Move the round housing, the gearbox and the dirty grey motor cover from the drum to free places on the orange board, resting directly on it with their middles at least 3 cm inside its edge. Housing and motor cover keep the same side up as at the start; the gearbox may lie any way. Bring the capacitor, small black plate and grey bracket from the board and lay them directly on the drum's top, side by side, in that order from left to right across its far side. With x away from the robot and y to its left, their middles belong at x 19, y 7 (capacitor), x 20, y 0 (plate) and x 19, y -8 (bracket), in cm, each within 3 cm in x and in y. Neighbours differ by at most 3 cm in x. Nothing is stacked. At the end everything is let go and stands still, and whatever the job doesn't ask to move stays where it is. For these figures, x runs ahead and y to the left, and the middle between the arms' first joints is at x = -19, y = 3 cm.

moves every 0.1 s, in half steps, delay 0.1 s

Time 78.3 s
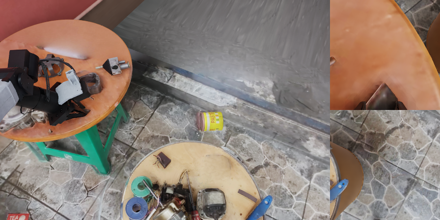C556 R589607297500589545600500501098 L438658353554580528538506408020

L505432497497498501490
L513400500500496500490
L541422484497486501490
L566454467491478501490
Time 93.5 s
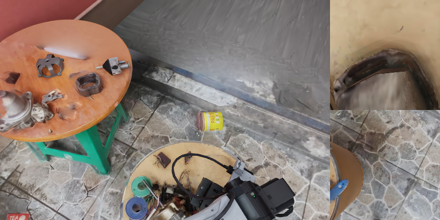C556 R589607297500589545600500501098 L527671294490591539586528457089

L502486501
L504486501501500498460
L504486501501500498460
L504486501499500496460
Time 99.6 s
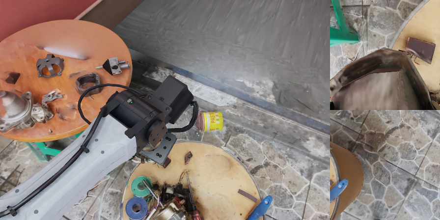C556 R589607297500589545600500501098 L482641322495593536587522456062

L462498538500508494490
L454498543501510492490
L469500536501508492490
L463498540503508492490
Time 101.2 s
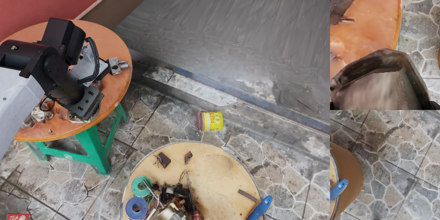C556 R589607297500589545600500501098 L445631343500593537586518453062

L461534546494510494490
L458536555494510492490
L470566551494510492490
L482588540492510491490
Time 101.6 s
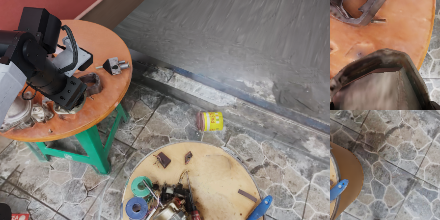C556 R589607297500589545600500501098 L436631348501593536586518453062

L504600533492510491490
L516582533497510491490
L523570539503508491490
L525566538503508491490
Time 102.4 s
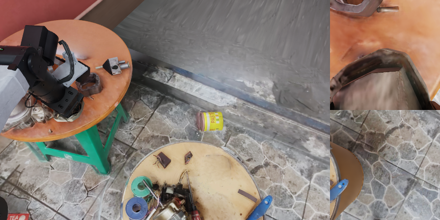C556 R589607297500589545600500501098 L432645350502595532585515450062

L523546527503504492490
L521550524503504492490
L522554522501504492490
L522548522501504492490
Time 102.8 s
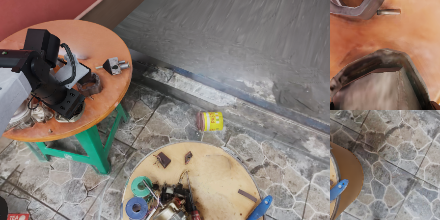C556 R589607297500589545600500501098 L432649351502595532585515450062

L521536524503504492490
L521534524503504492490
L521534520503504492490
L521534518501504492490
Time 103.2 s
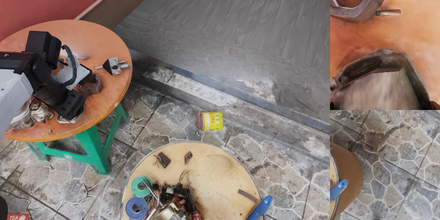C556 R589607297500589545600500501098 L432649351502594533585515450062

L521534518501504492490
L521528518501504492490
L521528518501504492490
L521528518501504492490
L521528518501504492490
L521528520503504492490
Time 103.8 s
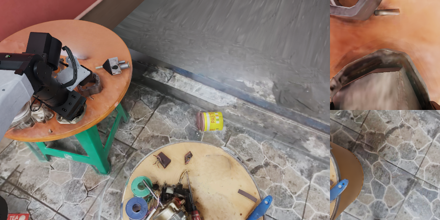C556 R589607297500589545600500501098 L432650351503594533585515450062

L518528517500504494490
L513528513
L508526507
L508522507
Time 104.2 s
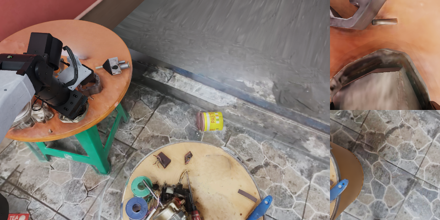C556 R589607297500589545600500501098 L433650353505594534585514449062

L508520507
L508520507
L506520506
L506520506
L506520506
L508520507
L508520507
L506518506
L504514506
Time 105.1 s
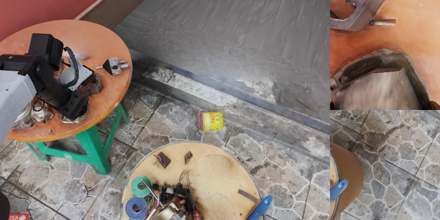C556 R589607297500589545600500501098 L433651353505594533585513449062

L504512506
L504510506
L504510506500500500517
L504512506500500500517
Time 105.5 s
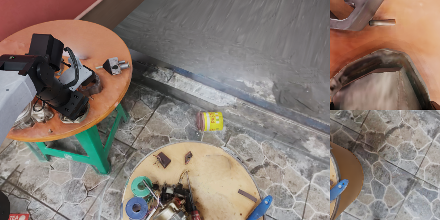C556 R589607297500589545600500501098 L433652353505594533585513449062

L504512506500500500515
L502514501
L503514497
L502516494
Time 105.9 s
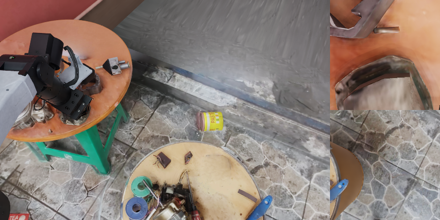C556 R589607297500589545600500501098 L433651354506593535585514449077

L501494492
L499472489
L499440485
L497422478492500499500
L489442482491512501500
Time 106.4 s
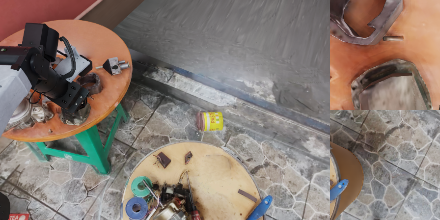C556 R589607297500589545600500501098 L433641356506592540585516450077

L479478489488522504500
L471534499485534508500
L464566513487540508500
L465578516489542509500
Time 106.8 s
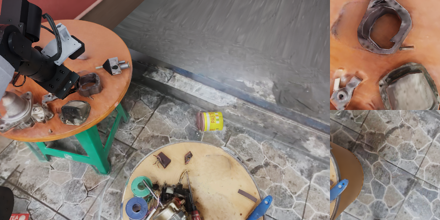C556 R589607297500589545600500501098 L431630358508589544579521443077

L472568520494538506500
L482554523499534504500
L489540520499526502500
L491538514498518499460
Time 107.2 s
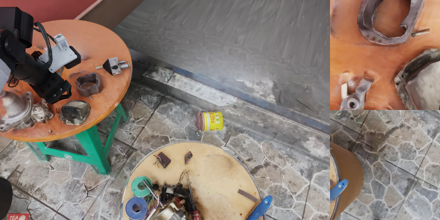C556 R589607297500589545600500501098 L425638361511591541568523430077

L492538506494510498460
L491542501492506497470
L490548499491504497491
L491554497488504498495
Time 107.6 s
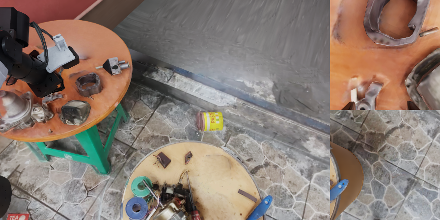C556 R589607297500589545600500501098 L424638362513590543564525427032

L489556496486502497500
L491550497486502497500
L495550496487502496500
L497540495489500496500
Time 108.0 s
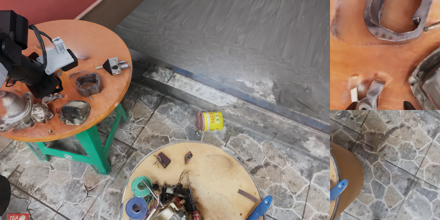C556 R589607297500589545600500501098 L422641363513590541563525427030

L501532492489500496500
L501532490491500497500
L501532492491500497500
L501532492489500496500
L501522492491500497500
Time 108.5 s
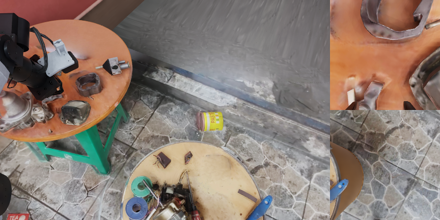C556 R589607297500589545600500501098 L422643363513591540563524426030

L501522492491500497500
L501530490491500497500
L502532488489500496500
L501532490489500496500
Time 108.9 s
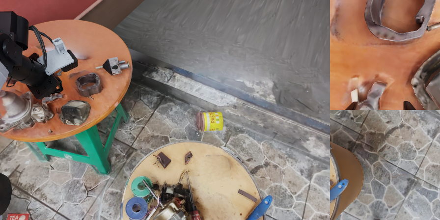C556 R589607297500589545600500501098 L422642363513590541563524426030

L501526490491500497500
L501526490491500497500
L501526490491500497500
L501526490491500497500
L501526490491500497500
L501526490491500497500
L501524492491500497500
L500520494492500497500
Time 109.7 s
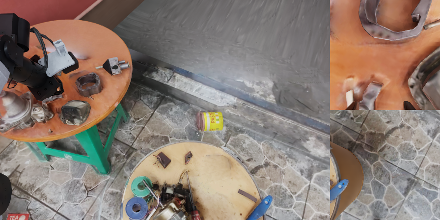C556 R589607297500589545600500501098 L422643363514591540563523426030

L499516496
L499506497
hold
hold
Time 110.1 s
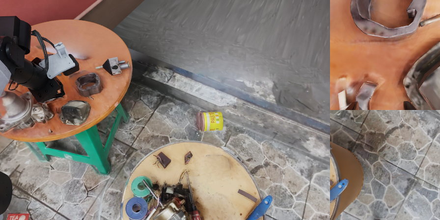C556 R589607297500589545600500501098 L422645362515592537563520425030

hold
L497508501
L494512504
L494514506
L493516508501500498500
L492516512
L494512513
L493516515505502497500
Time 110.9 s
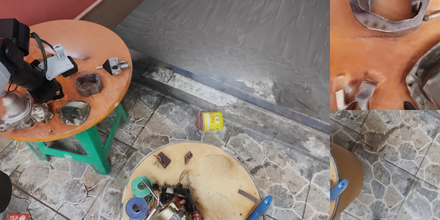C556 R589607297500589545600500501098 L421647362515592537564519426030

L495518515
L495518515
L494510517507502498500
L494514517507502498500
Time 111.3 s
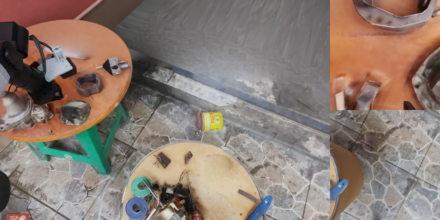C556 R589607297500589545600500501098 L420650363516592537564519425030

L495516515
L494514517
L494510519507500498500
L494514517
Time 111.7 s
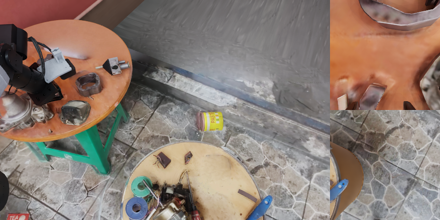C556 R589607297500589545600500501098 L419652364517591538564519425030

L495518515
L495520515
L499520515
L499522515
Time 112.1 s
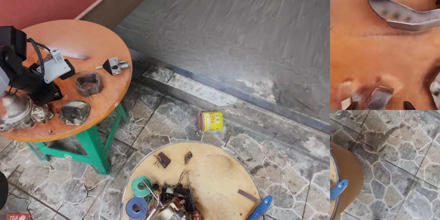C556 R589607297500589545600500501098 L418653365517590539564520426030

L500524513
L501522511
L501524511
L502524511
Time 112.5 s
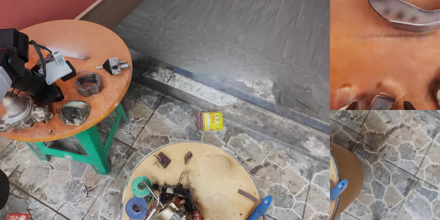C556 R589607297500589545600500501098 L418656366518590539564519426030

L502522511
L503524509
L503524509
L504522508
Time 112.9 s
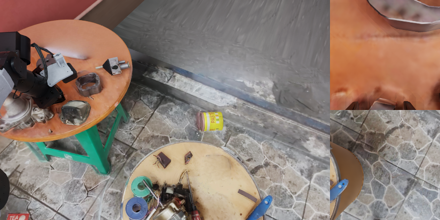C556 R589607297500589545600500501098 L418658367518590539564520426030

L500500500
L500500500500500500500
hold
hold
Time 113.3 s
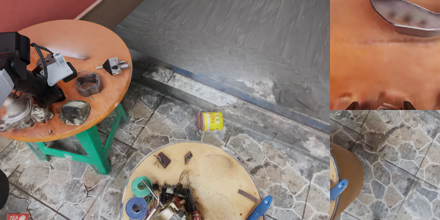C556 R589607297500589545600500501098 L418658368519589541564520426030

L501506498
L499512496
L501518492
L501520492
L501520492497500501494
L499522491495500503494
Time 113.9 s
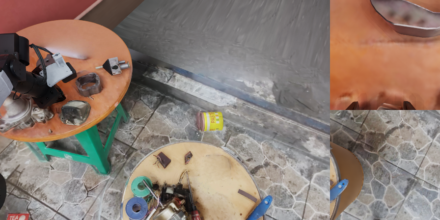C556 R589607297500589545600500501098 L418658368520588542564521426028

L499522491495500503493
L496522492496498505500
L497522491494498504494
L498524489494498504495
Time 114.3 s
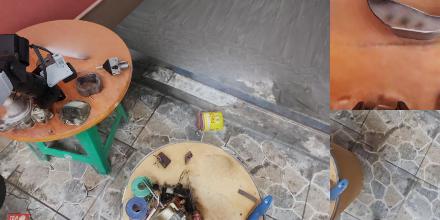C556 R589607297500589545600500501098 L418658368521588543564521426022

L496524488492498504479
L496524486492498504480
L497524484490498505482
L497524484490498505483
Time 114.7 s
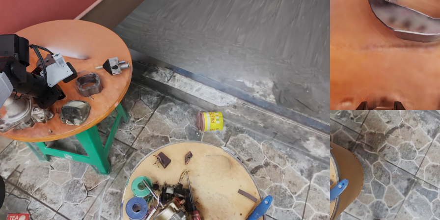C556 R589607297500589545600500501098 L418658368521587544564522426018

L497524484490498505483
L497524484490498505490
L497524484490498505490
L497524484491498503490
L497522484491498503490
L496522486491498503490
L496522486491498503490
L496522486491498503490
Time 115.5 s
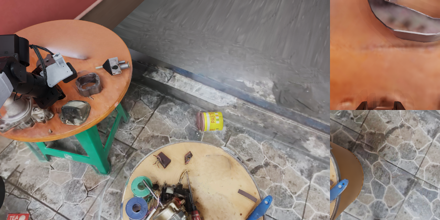C556 R589607297500589545600500501098 L418658368521587544564523426018

L496520486491498503490
L494504498493498502490
L491488508496498501490
L490456516502500501490
L490428522510500501490
L513400511515500499490
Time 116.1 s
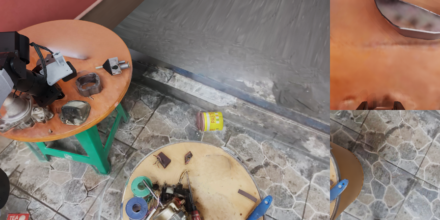C556 R589607297500589545600500501098 L418657369519589541564520426018

L535378501520500498490
L561396487513502498490
L580398481509502497490
L600396479509502497490
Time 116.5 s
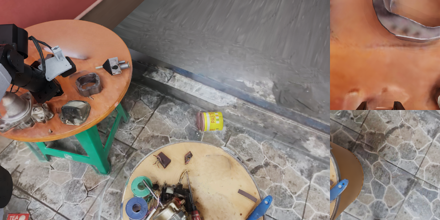C556 R589607297500589545600500501098 L422651367519590539564519425018

L576408488511500498490
L568412487516498497490
L566410486518496496490
L576406481520496496490
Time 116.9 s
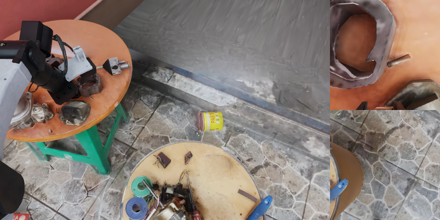C556 R589607297500589545600500501098 L434650362520592534562515423018

L562408498525496496490
L575418498525498496490
L580426495522498492490
L585428491522496492490
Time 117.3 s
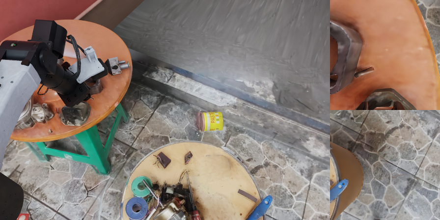C556 R589607297500589545600500501098 L443645358519592535562517423018

L571428495522498492490
L573424495522498492490
L573418497524496491490
L583416492524496491490
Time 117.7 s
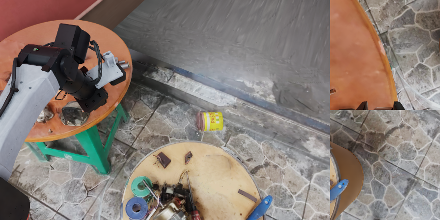C556 R589607297500589545600500501098 L454645353519592534561516422018

L567420495524496491490
L573418495524498491490
L574418493522496491490
L584418490522496491490
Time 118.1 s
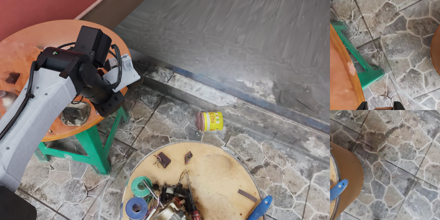C556 R589607297500589545600500501098 L465643349519592534561517422018

L570418494523496489490
L574416493523496489490
L575416491523496489490
L584414488523496487490
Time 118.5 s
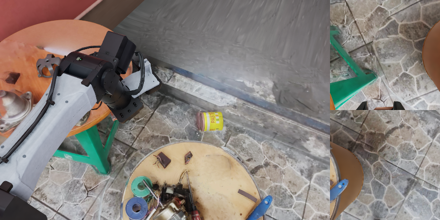C556 R589607297500589545600500501098 L476643345518592534560517422018

L570418492522496486490
L575428490519496487490
L575436490519496487490
L586444489519496487490
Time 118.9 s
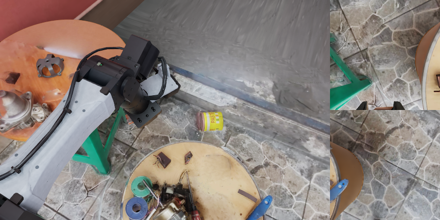C556 R589607297500589545600500501098 L486640341519591536560518422017

L572456493516496489490
L576466494516496489490
L575478496515494488490
L586488495515494488490
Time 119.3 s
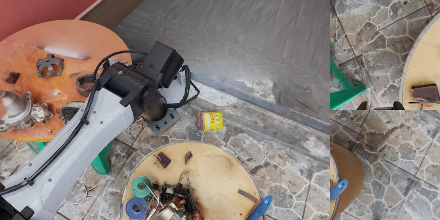C556 R589607297500589545600500501098 L497639336519591537560519422017

L575484502515496488490
L580488502515498486490
L581488504516496484490
L590492501518496485490
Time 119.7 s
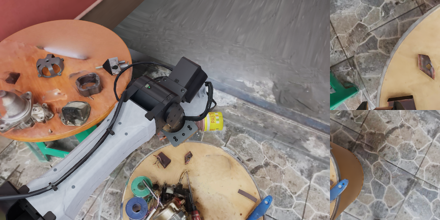C556 R589607297500589545600500501098 L506644332519591537559519422017

L577488503516496484490
L580492500516496484490
L582492502516496484490
L590500501516496484490
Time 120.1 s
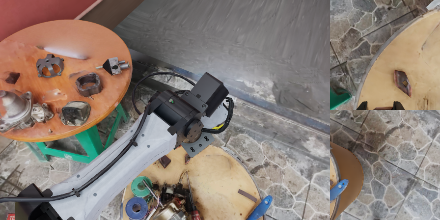C556 R589607297500589545600500501098 L515648328519591537559520422017

L577496503513496486490
L580496500514496484490
L582490502517496482490
L592494502517496480490
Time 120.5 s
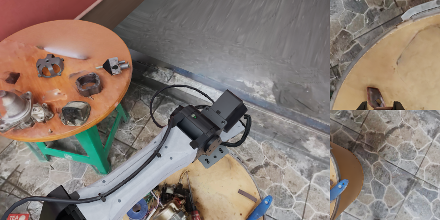C556 R589607297500589545600500501098 L523656324518591537558520421017

L580486506517496482490
L571504507515498482490
L560512516515496482490
L559520520515496482490
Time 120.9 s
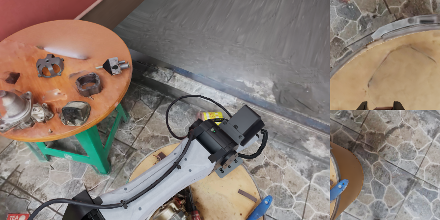C556 R589607297500589545600500501098 L532661322519590538558520421017

L551512519511496485490
L543516517511498487490
L537508517511498485490
L535500522514498484490
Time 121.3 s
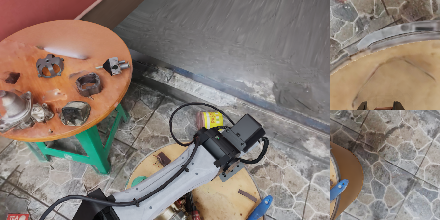C556 R589607297500589545600500501098 L534670322519590538559521422017

L535496522512498483490
L536488525514498484490
L535484522512498483490
L530490518511498487490
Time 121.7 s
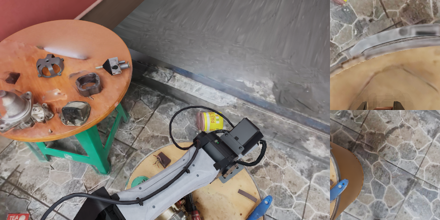C556 R589607297500589545600500501098 L535673323520590539559521422017

L528494518511498487490
L528496518510498489490
L526498517508498488490
L528494518509498486490
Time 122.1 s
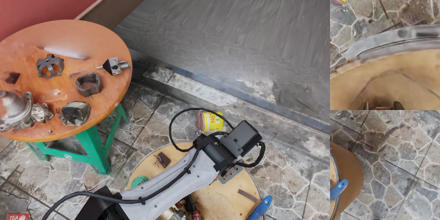C556 R589607297500589545600500501098 L536675323521589540559521422017

L526488517509498486490
L525488515508498488490
L521488511506500489490
L520490511505500491490
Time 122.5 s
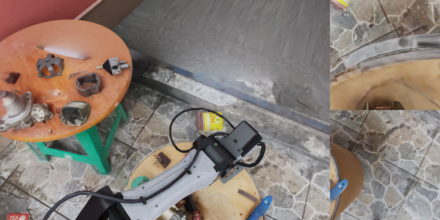C556 R589607297500589545600500501098 L537676324522588541560521423017

L520488511505498491490
L520488511505500491490
L520488509505500491490
L520488511505498491490
L520488511505498491490
L520488511505500491490
L520488511505500491490
L520488511505498491490
L520488511505498491490
L520488511505500491490
L520488511505500491490
L520488511505500491516
L520488511505500491516
L520488511505500491514
L518490508505500491500
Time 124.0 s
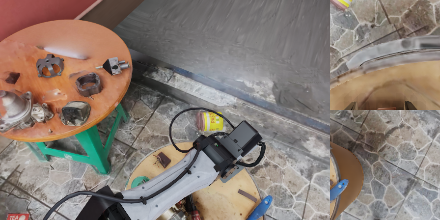C556 R589607297500589545600500501098 L537676325522588542560522423031

L519490506503500491500
L515490505503500492500
L505468497502500494500
L499448491
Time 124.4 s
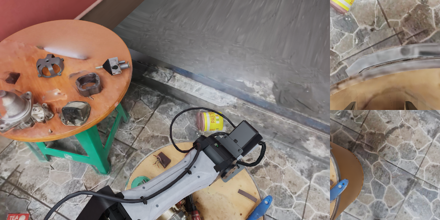C556 R589607297500589545600500501098 L538676325523587543560521423032

L486414480500496494500
L474382470501490492500
L463362464498478487500
L463352466500466481500
L459364465499458478500
